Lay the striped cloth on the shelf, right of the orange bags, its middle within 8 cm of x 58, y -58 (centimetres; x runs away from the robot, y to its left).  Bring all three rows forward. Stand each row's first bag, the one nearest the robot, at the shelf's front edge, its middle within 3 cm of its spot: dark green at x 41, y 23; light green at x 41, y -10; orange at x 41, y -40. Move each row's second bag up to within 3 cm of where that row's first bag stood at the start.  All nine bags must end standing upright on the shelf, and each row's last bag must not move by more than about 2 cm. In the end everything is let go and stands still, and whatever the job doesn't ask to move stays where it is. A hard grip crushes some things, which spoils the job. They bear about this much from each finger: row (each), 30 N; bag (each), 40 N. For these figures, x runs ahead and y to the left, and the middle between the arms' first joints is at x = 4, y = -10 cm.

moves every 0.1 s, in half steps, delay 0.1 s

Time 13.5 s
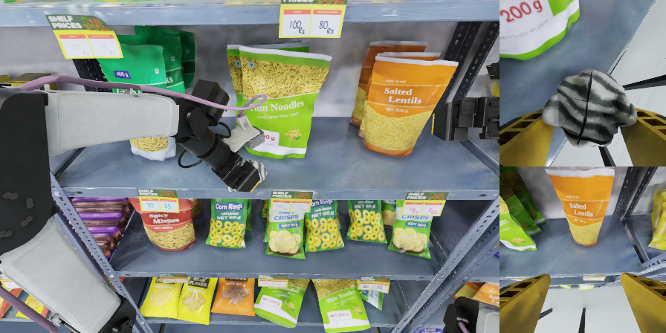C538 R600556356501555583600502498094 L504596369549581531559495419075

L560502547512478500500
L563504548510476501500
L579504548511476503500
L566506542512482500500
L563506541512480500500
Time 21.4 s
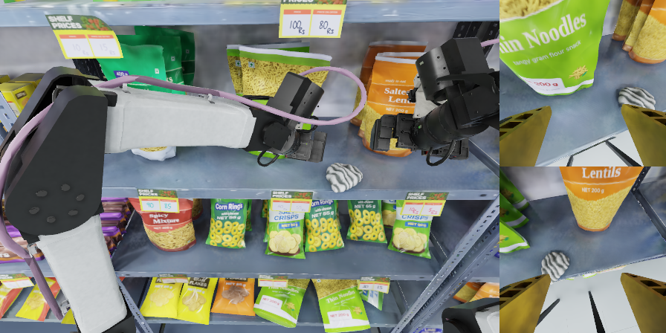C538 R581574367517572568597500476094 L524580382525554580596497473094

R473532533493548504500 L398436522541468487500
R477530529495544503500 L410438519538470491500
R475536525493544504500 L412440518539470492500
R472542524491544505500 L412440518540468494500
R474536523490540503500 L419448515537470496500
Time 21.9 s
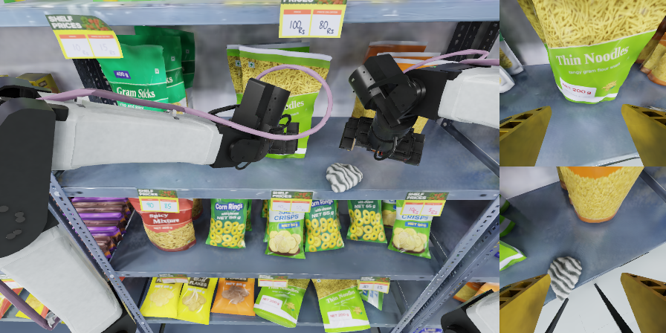C538 R571583375529578556588501453094 L508574385512535593599495489094

R471544523490540503500 L415446515535466497500
R469548519489542504500 L414442513538462498500
R478540514492534502500 L422448508533466498500
R495524503495524498500 L418446508534462500500
R510506490497516495500 L412444509537458500500
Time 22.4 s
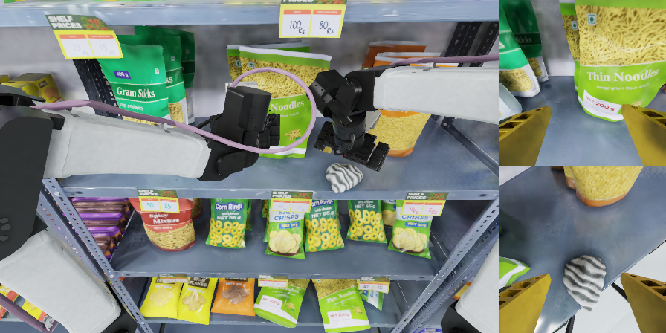C538 R564592379534583545579502439094 L497568389495518598600495506094

R513494491499510494500 L399442512539452504500
R512492493499506494500 L391448514537448505500
R511494494498504492500 L390458515532446508500
R511494494498504492500 L387470514525446509500
R510496497500504491500 L412480505518458508500
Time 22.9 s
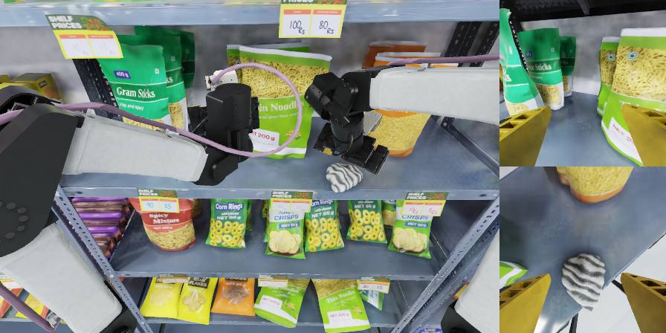C538 R564591379535582545577502436094 L482561393469499595595494531094

R508502498499502494500 L412482502515460508500
R505504497 L412486502513462507500
R502504499 L410492506509462509500
L418494504507466508500
L433494502506474506500
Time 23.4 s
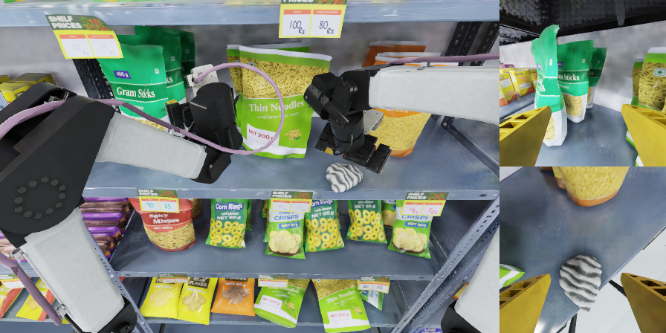C538 R565591379538582544576500435094 L467559396448490585586494551094

L446490502506480506500
L455490502505482504500
L462492502505484504500
L469492501504486503500
L470492500502488504500
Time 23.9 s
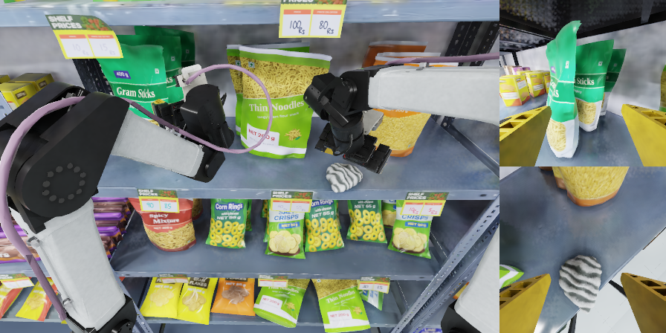C538 R565591379538582544576500435094 L460558398441486579580494559094

L470492500501488502500
L470492500501490502500
L473494501501490502500
L479498500499492503500
L486498499499494503500
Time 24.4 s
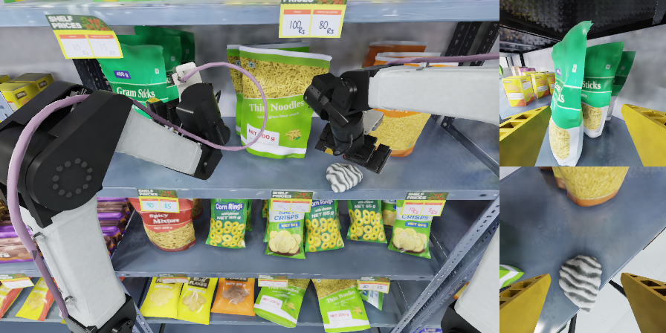C538 R565591379538582544576500435094 L457557398437485576578493563094

L489498497
L489498497
L489498497
L489500497
L491500496
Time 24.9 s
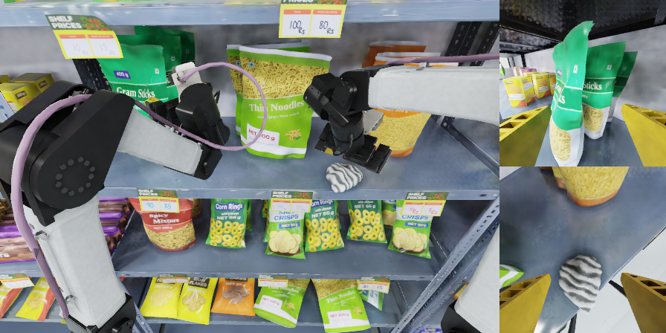C538 R565591379538582544576500435094 L456557398437485576577494563094

L494500497
hold
hold
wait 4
R493512504 L482498505501494502500
R488522507 L466496512502486504500
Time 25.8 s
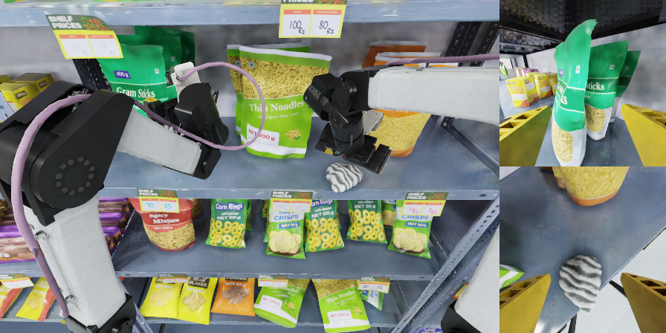C538 R565591379538581544576500436094 L455557398436485575576495565094

R486534508 L453494519504480503500
R489540506 L454496525505478504500
R494540506 L457494526505480504500
R497536506 L458492523505480504500
R495532507 L461492521505482504500
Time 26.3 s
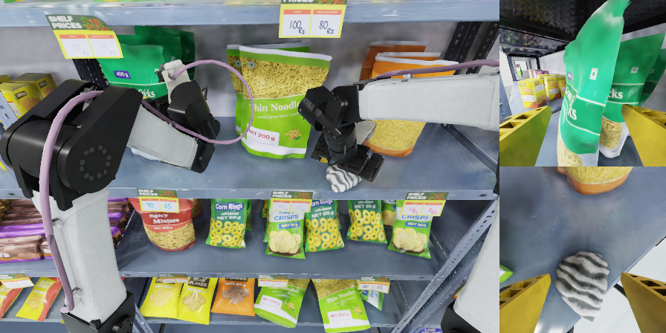C538 R564600379538582543577498436094 L443556402425481564565495576094

R497530506 L465492519505484504500
R497522506 L471496518502486504500
R497516506 L476496518502488504500
R498508508503502501494 L487498514501492502494
R498504505503502501494 L496500509501496502494
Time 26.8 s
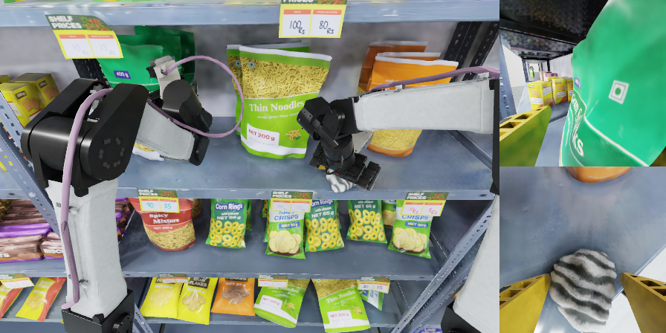C538 R563603379537582544577499436092 L438555405420479556559494581092

R499502503503502501488 L502504508498500501488
R499500503502502499488 L505504509498500501488
R499498503500502500488 L505506509498500501488
R501498502500502500488 L505506509498500501488
R501498502500500500488 L504506507498500501488
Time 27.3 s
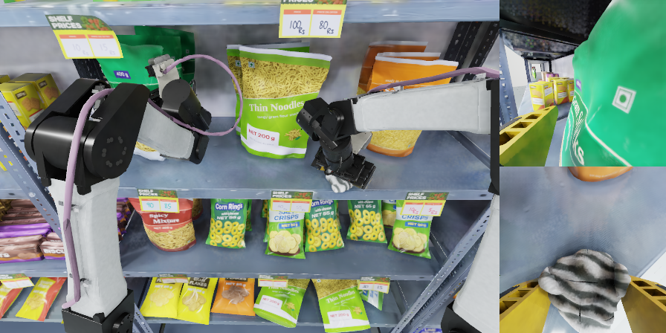C538 R563604379537582544577500436077 L437555405420478556558494581070

R501498502500500500488 L503504505498502501488
R501498502500500500488 L505504504498502501488
R501498502500500500494 L502504504498500501490
R501498502500500500494 L504504503498500501494
R501498502500500500494 L504504503
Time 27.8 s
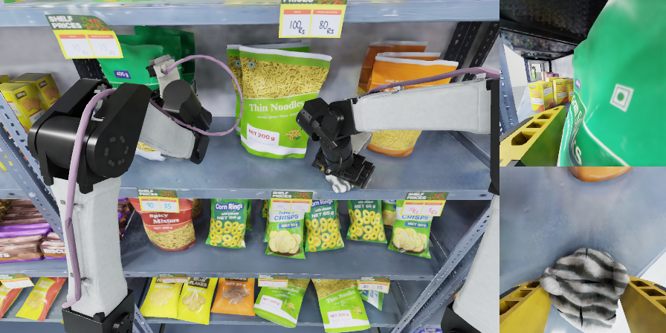C538 R563604379537582544577500436076 L438555405420478556558494581052

R501498502500500500504
hold
hold
R498478501
R498460501 L500498500
R500460500
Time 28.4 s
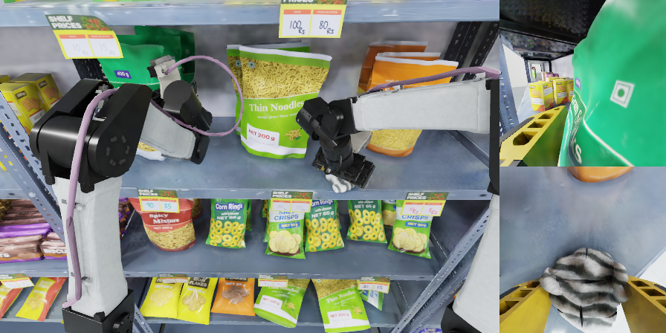C538 R563602380537582544577499436076 L438555405420478556558495581051

R503460496 L500498500500500500494
R505462493 L500498500500500500494
R503466494
R503474494 L500498500498500501495
R505486493 L500496500
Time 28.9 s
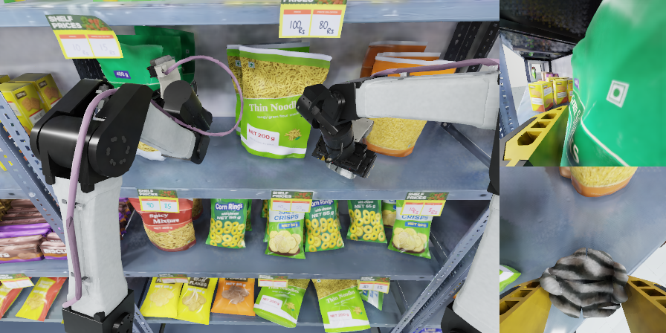C538 R562596380537582544577499436076 L438555406420478556558494581044

R505488493 L499496498498500501494
R502488495 L499496498
R501488497 L499496498498500501493
R501488497 L500494500498500501494
R502488499 L500494500498500501504
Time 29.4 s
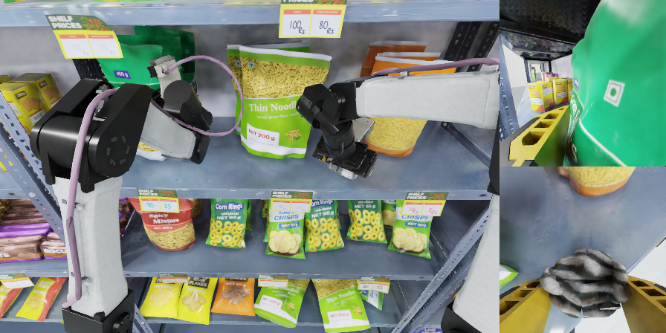C538 R563597380538582543577498436076 L438555406420478556558494581041

R502488499 L500494500
R502488499 L499494498
R500492500 L499494498
L499486498
L501480497
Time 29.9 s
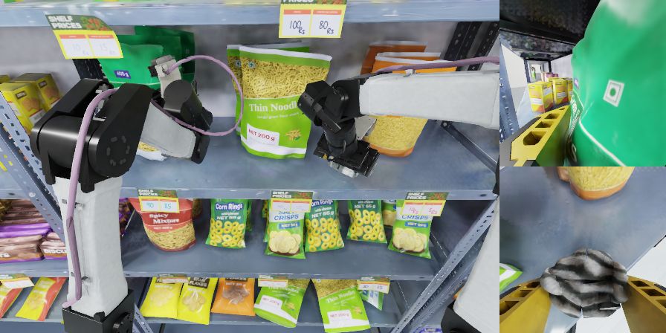C538 R563595379537582544577500436076 L438555406420478556558495581040

L500474496
L499472494
L496468493
L496462493508500498500
L497456490508500498500
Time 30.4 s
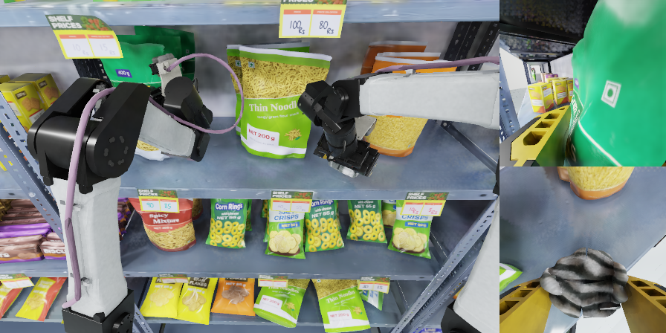C538 R563595379537582544577500436076 L438555407420480557558500581040

L497458490510500497500
L498458488511500496500
L498458488516500496500
L497460486516500496500
L494460485518500495500
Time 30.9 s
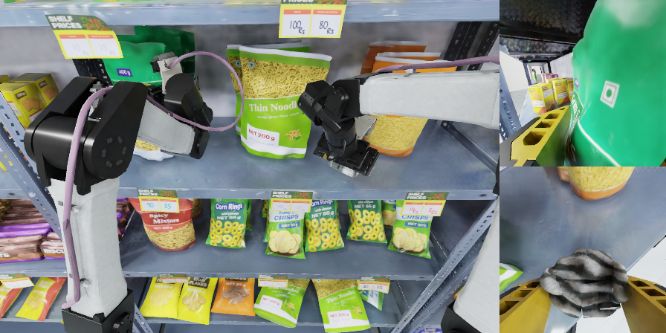C538 R563595380537582544577500436076 L438555407420481558558502581040

L494460485518500495500
L497460486518500495500
L499462489516502496500
L501464493517504498500
L501472497515504499500
